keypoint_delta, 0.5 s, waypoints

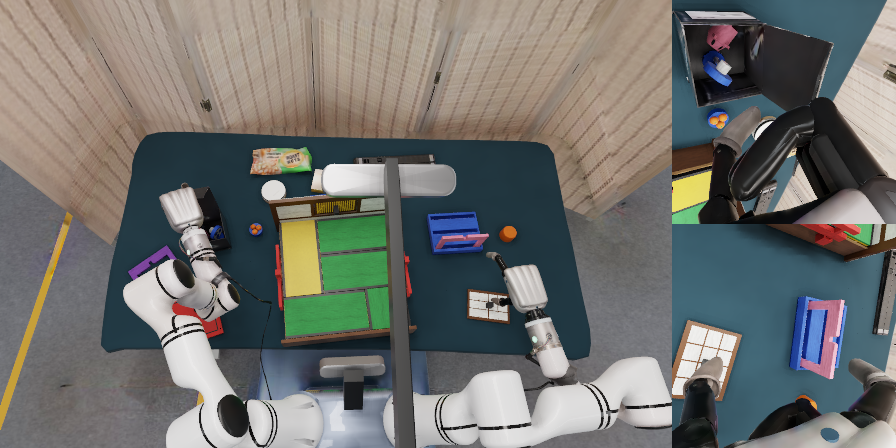R 412 1056 311, -28 84 47, -18 -52 83, 103, tips 13 67 146, 6 162 148, -8 77 94, -25 82 77, -43 75 77. L -371 1027 499, 7 83 55, -32 -51 80, 46, tips 22 91 124, 44 130 144, 34 76 79, 51 74 70, 61 80 51. Camera 1238, 1 92 40, 100 -1 0

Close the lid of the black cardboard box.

L526534430505516488511508472t500501499i500500500
